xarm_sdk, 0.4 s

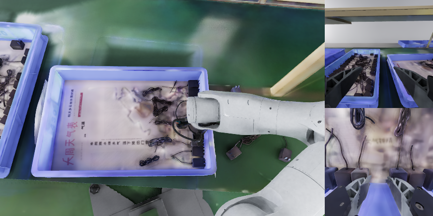R 287 -303 32, -3 -8 -100, 94 -34 0, 41. L 360 410 262, 90 -35 -25, -36 -93 -2, 79. Camera 145 -59 868, 31 -17 -93, -35 -93 5
right.set_servo_cartesian([286.7, -303.1, 32.4, 180.0, 5.0, 69.9])
right.set_gripper_position(442)
left.set_servo_cartesian([360.2, 410.4, 261.6, -175.9, -75.5, -25.3])
left.set_gripper_position(850)

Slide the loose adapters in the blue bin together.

right.set_servo_cartesian([284.8, -302.2, 34.3, 179.8, 5.0, 70.0])
right.set_gripper_position(848)
